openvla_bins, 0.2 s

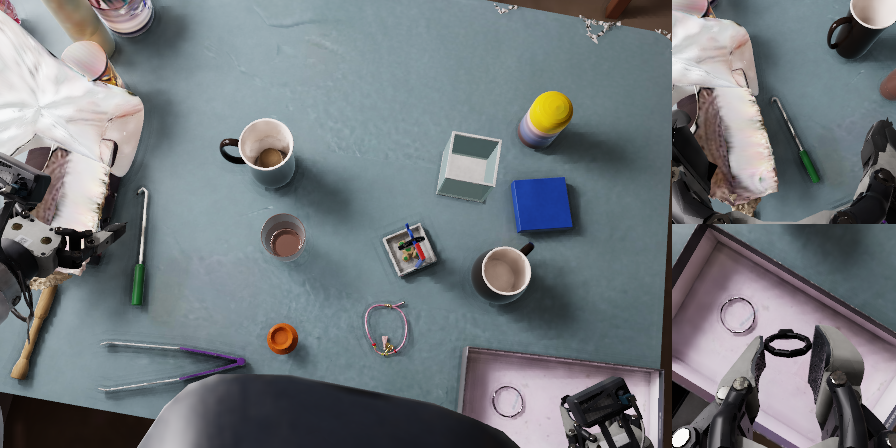R 330 250 913, -27 -40 87, 91 -40 10, 35. L -326 -26 847, 34 -58 74, 91 40 -10, 120. Camera 1039, 0 -23 -97

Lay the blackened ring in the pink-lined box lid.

129 132 130 128 128 129 61 128 128 128 128 128 128 255
